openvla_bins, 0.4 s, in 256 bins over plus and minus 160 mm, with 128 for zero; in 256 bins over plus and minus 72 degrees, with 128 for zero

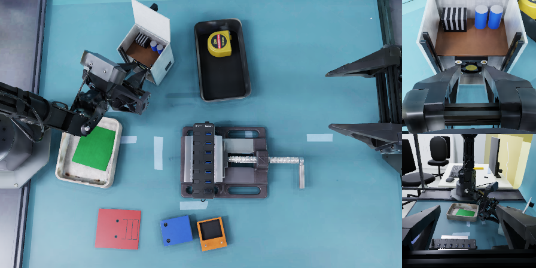R 199 -49 500, -100 0 0, 0 -98 19, 70. L -146 -148 816, 46 -62 63, 86 49 -13, 25. Camera 806, -3 -22 -98

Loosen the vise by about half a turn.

128 128 128 128 128 128 254 123 135 126 128 128 128 89
